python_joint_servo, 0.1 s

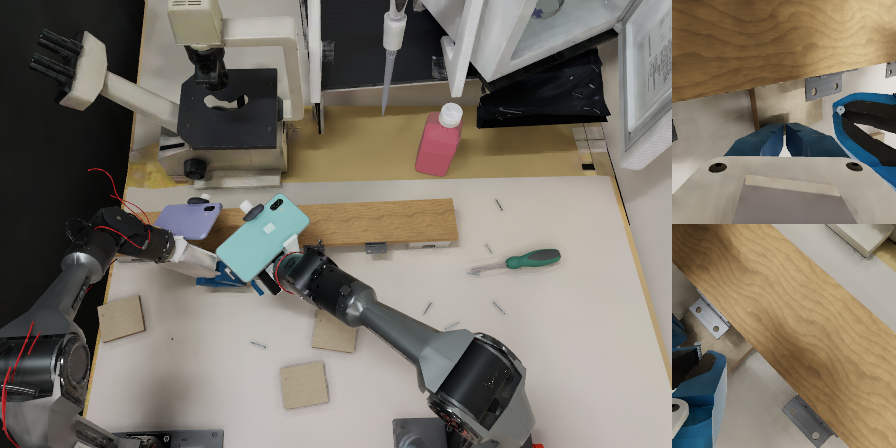R joints 48 104 -74 -3 33 144, 317 75 46, 37 35 -86, 70 -72 0, 3. L joints 3 105 -64 -43 60 166, 312 129 24, 2 -60 -80, -7 -80 60, 2. Camera 31 -43 973, 38 -2 -92, -4 -100 1
right.servo_j([0.845, 1.818, -1.298, -0.061, 0.578, 2.512])
right.gripper.move(0.003)
left.servo_j([0.059, 1.838, -1.111, -0.745, 1.048, 2.898])
left.gripper.move(0.002)

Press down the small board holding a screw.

right.servo_j([0.850, 1.857, -1.299, -0.089, 0.554, 2.562])
right.gripper.move(0.001)
left.servo_j([0.055, 1.834, -1.099, -0.736, 1.025, 2.901])
